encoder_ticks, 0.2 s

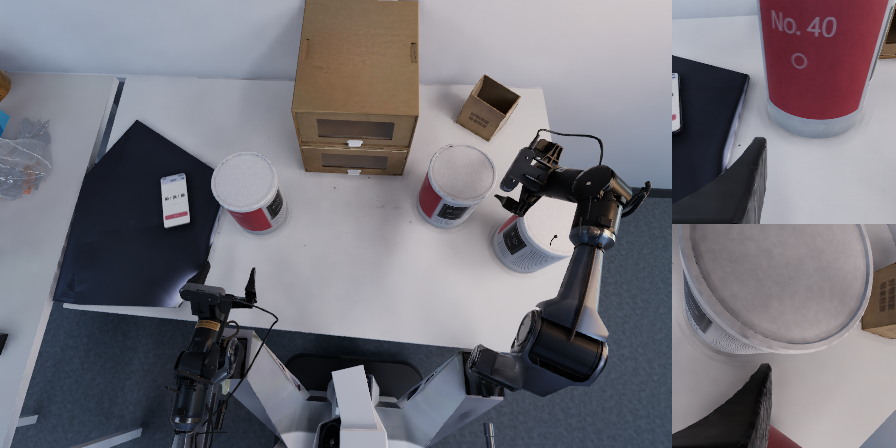R joints -24 86 -80 33 64 -98, 384 -328 243, 53 24 -81, 81 -43 41, 100. L joints -5 0 2 -5 19 10, 176 287 129, 94 -5 -33, -8 -99 -6, 100. Camera -1 4 958, 34 5 -94, 5 -100 -3
1777,3026,1141,2429,2773,930,100,1992,2051,2072,1987,2265,2162,100

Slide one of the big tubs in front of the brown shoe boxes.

1791,3046,1159,2383,2784,973,100,1992,2051,2072,1987,2265,2162,100
